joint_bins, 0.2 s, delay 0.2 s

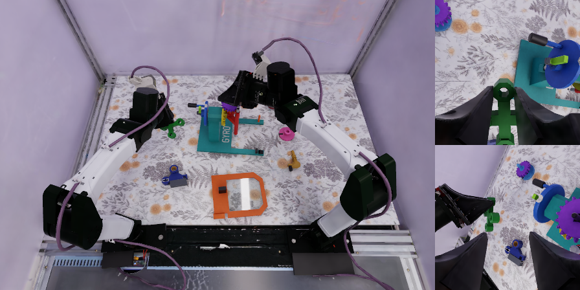R joints 28 90 79 -11 -23 37, 369 0 308, 57 76 -31, 44 -60 -67, 50. L joints -23 75 60 -22 -9 -29, 372 202 215, 83 -9 -56, 10 -95 30, 23. Camera -194 15 965, 51 2 -86, 1 -100 -1

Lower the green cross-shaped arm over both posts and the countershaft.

126 128 125 130 119 135 150 121 132 136 130 129 126 0
